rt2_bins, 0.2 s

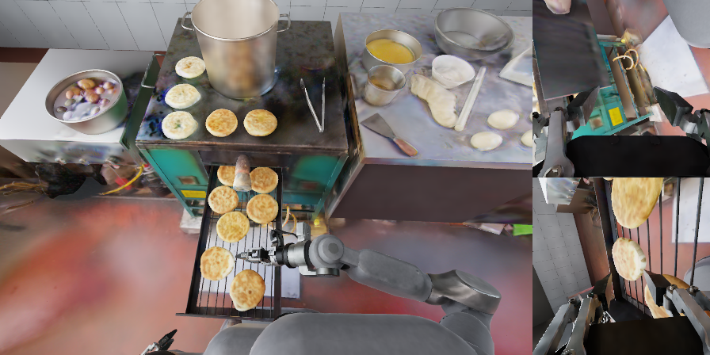R 264 145 98, 3 80 -59, -3 -59 -80, 49. L 32 361 -13, 68 -53 -52, -41 32 -86, 76. Camera 107 63 948, 48 2 -88, 4 -100 0

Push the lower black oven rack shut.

0 136 100 126 137 130 116 112 128 128 128 128 128 128 35
